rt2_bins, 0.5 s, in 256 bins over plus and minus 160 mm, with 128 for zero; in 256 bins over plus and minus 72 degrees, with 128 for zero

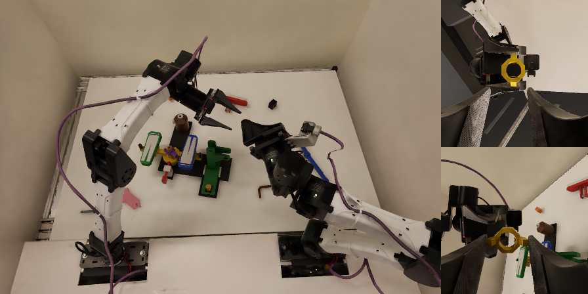R 248 -116 332, 99 14 1, 8 -53 -84, 49. L 273 -65 333, -39 -85 -36, 75 -52 42, 46. Camera -169 -24 945, 51 -1 -86, -4 -100 -1

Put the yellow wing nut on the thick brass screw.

0 128 128 127 128 128 128 144 128 128 128 128 129 128 112
